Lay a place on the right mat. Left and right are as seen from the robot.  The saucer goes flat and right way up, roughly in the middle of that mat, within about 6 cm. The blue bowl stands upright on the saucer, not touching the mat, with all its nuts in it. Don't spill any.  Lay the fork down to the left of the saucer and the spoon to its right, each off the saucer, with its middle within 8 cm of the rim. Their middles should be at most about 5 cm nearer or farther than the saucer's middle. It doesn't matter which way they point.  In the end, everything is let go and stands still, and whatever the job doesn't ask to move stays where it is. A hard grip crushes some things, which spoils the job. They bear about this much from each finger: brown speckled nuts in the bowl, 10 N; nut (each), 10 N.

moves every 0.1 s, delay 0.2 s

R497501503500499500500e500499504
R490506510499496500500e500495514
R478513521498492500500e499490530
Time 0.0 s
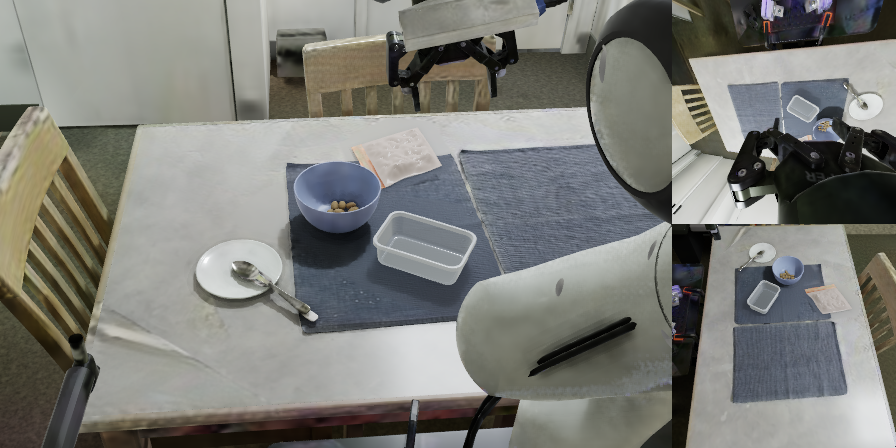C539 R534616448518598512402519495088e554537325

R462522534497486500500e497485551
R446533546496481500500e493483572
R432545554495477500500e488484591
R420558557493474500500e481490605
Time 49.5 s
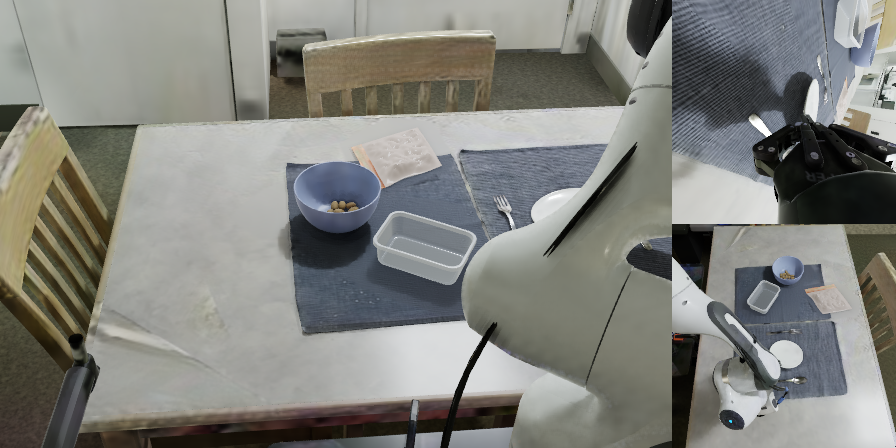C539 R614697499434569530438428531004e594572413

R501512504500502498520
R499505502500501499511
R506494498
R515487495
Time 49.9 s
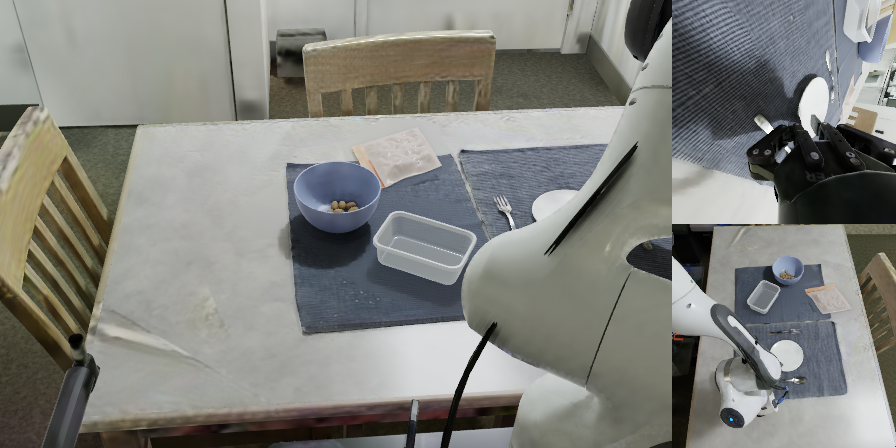C539 R614701499437571531437429532025e594574414

R518476492
R516467490
R509448490500499502512
R503432490500499502512
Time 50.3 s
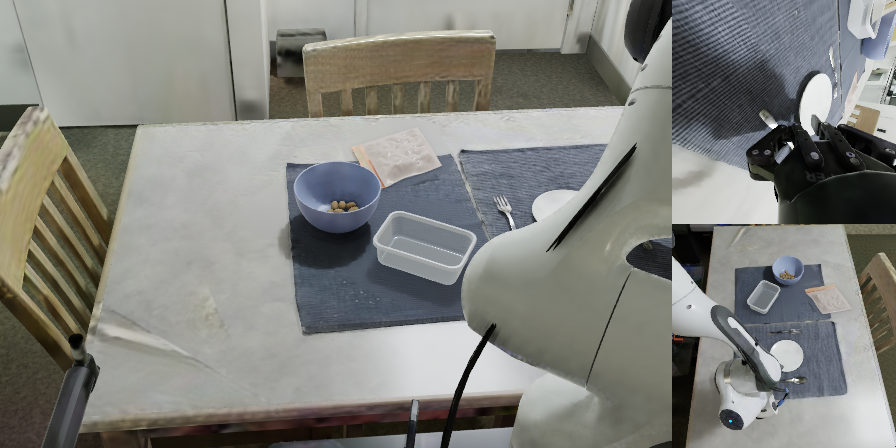C539 R617701500438572532436430533026e594575414

R499441489499499502509
R496457486497499502500
R493476481495499502500
R491489480495498503500
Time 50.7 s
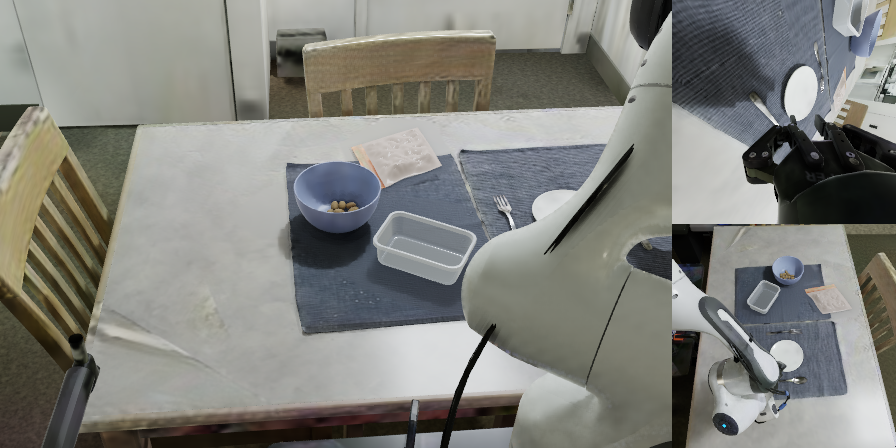C539 R621687502439570536436429530038e593569411

R492494480495498503500
R493494482495498502500
R496492486496499501500
R498491491
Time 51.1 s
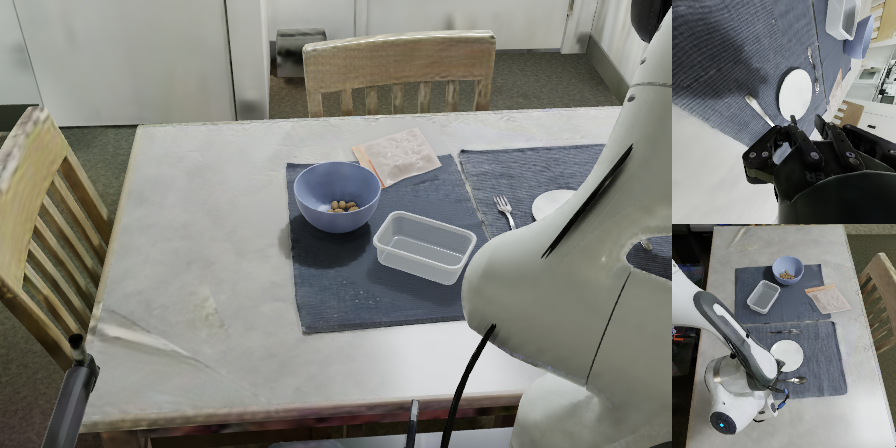C539 R620685500438570534437429531038e593567410

R498492495
R499495498
hold
R500503501
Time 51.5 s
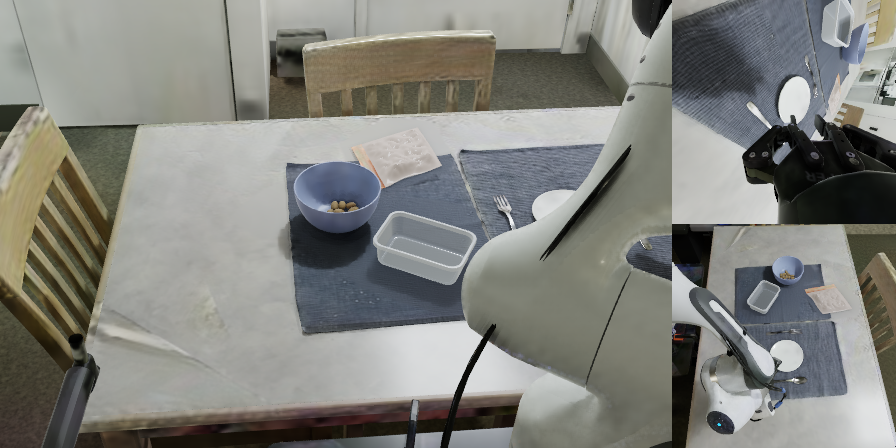C539 R619683497437571532437429532038e592565408

R500504501
R501504502
R501503502
R501503503
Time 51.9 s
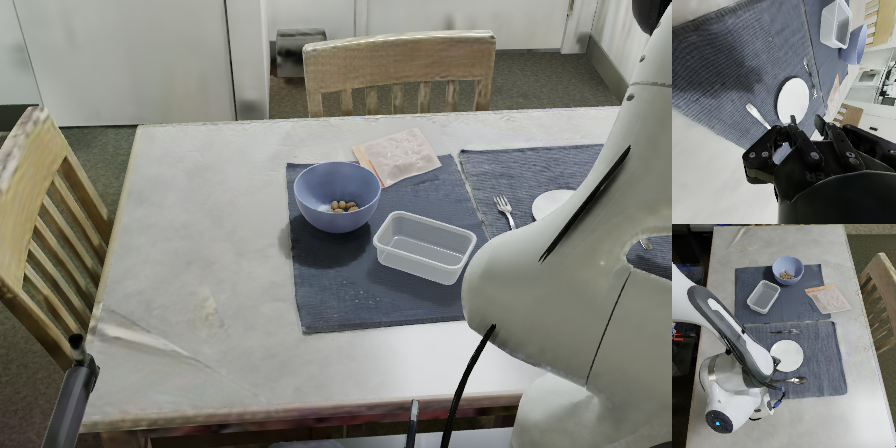C539 R619682497437571532437429532038e592564408

R501503503
R501503503
R502503503
R502503502
R502503502
R502502502
R503502503
R503501503
R502501503
R502500502
R493501503499498499500e497500502
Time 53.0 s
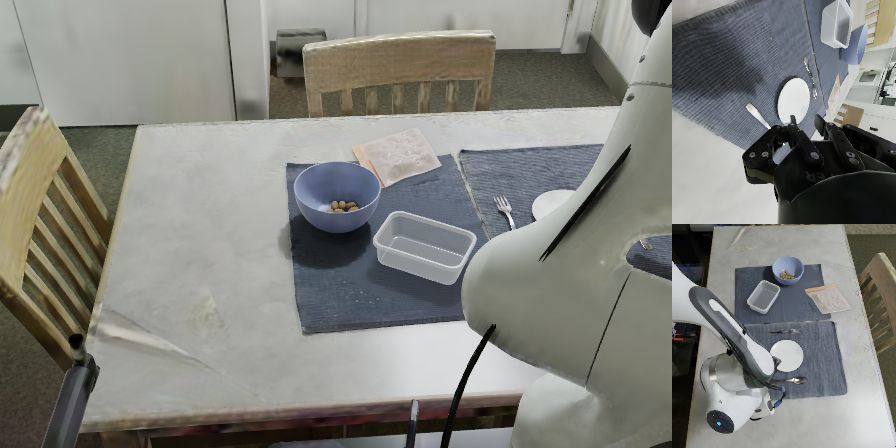C539 R619683497437571532437429532038e592564408

R471502510496493496500e486498507
R438505518492484491500e470495514
R402506527488476485500e451491519
R371503534487470478500e434487520
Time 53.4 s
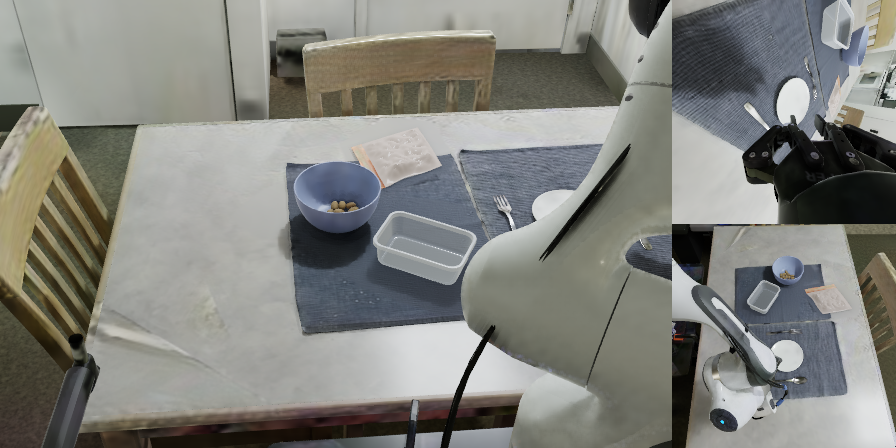C539 R616684498437572529435431531038e589565410

R398498525490477482500e446487512
R389492521493475479500e440483506
R383486513497472476500e437481498
R368482510501468473500e432479492
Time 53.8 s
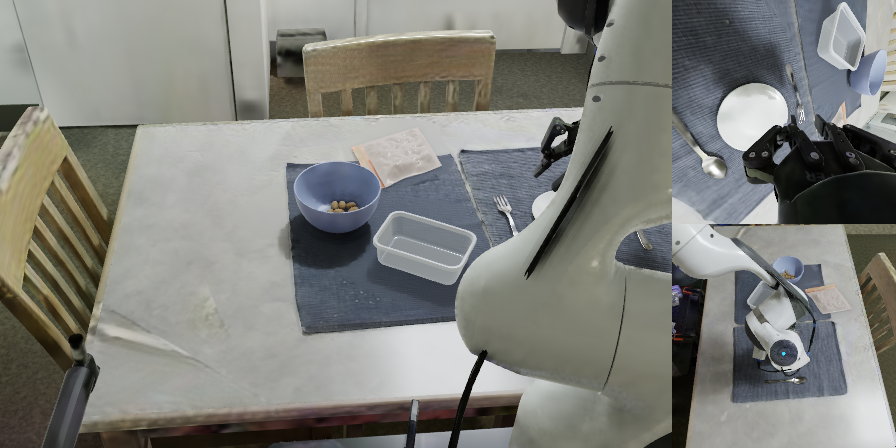C539 R582687508447585503417447516038e573564416

R399483505502477480500e448481489
R394480499505478481500e449481485
R404480492507479483500e456481481
R413480488508480485500e462482479
